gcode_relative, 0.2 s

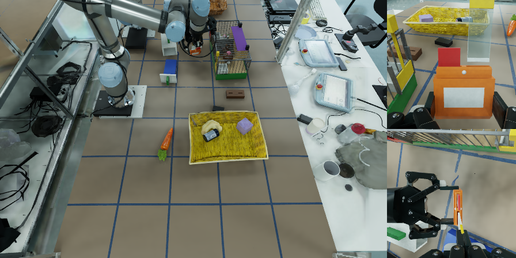R 431 -130 242, -8 42 -91, 23 -88 -42, 3. L 433 -73 132, 22 -88 -42, -97 -25 0, 66. Camera 428 -1120 979, 0 50 -87, 100 0 0

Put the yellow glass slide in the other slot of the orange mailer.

T1 G91 G1 X-1.8 Y5.1 Z-12.1 A0.0 B0.0 C0.0 S0.0
T2 G91 G1 X0.0 Y0.0 Z0.0 A0.0 B0.0 C0.0 S26.0
